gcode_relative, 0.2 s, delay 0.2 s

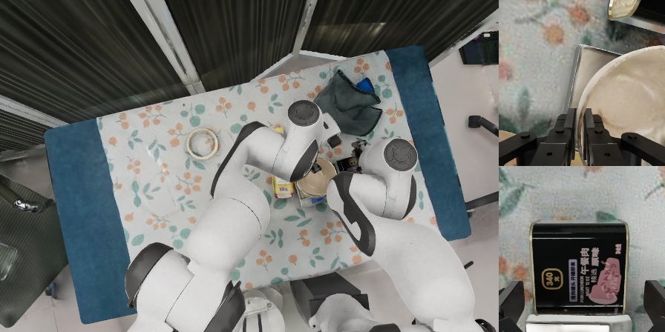R 419 -340 98, -1 0 -100, -98 -20 1, 85. L 461 -197 66, -24 -11 -96, -88 -38 26, 5. Camera 353 -18 1321, 9 -1 -100, -11 -99 0

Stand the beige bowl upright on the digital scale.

T2 G91 G1 X0.0 Y0.0 Z0.0 A0.1 B-0.1 C-0.1 S3.7
